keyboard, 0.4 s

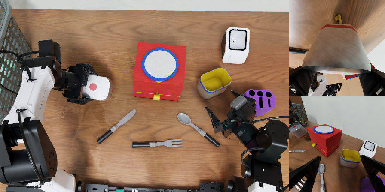R 228 701 237, -46 25 85, 85 -14 51, 91. L -184 769 321, 50 85 17, 18 -30 94, 83. Camera 893, -1 94 35, 100 1 0

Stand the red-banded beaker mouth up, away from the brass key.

R> a42 r31 w13 k1 q27 l12 L> d36 r31 s39 i29 e23 j2 x41
